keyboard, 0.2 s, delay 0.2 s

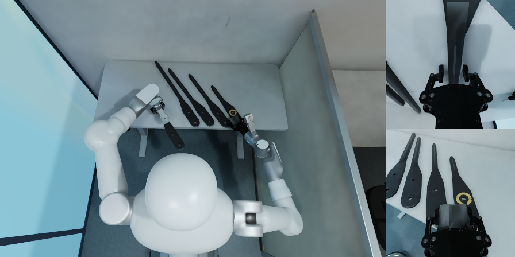R 271 1151 521, -39 42 82, 90 1 43, 57. L -189 1186 605, 2 98 18, -83 12 -54, 38. Camera 1202, 2 93 38, 100 -2 0

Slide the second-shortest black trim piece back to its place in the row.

R> d55 w11 e4 x17 L> d11 r2 s18 i9 q2 j3
